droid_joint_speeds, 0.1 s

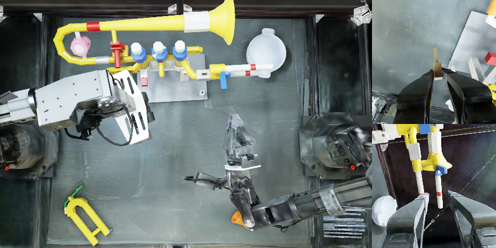R joints 26 9 29 -80 102 44, 59 -124 255, 98 21 0, 2 -7 100, 25. L joints 14 2 1 173 -79 -5, 72 72 224, -8 -18 -98, 94 33 -14, 10. Camera 1 -5 857, 8 -2 -100, 0 -100 2

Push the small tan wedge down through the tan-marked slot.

[0.00, 0.00, 0.00, 0.00, 0.00, 0.00, 0.59, 0.11, 0.11, -0.28, -0.02, 0.21, 0.38, 1.00]
